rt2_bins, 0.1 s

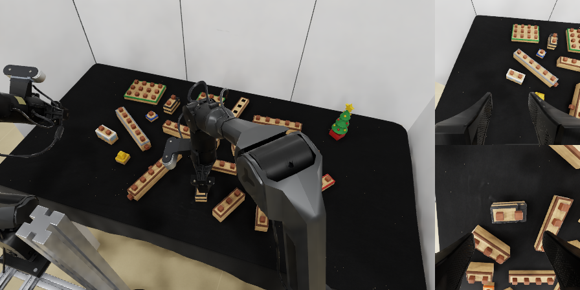R 264 -23 95, -1 0 -100, 96 27 -1, 88. L 233 353 224, 65 12 -75, 18 -98 0, 48. Camera -133 -193 736, 60 20 -77, 32 -95 0

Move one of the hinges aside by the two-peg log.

0 128 128 125 128 128 128 33 128 128 128 128 128 128 133
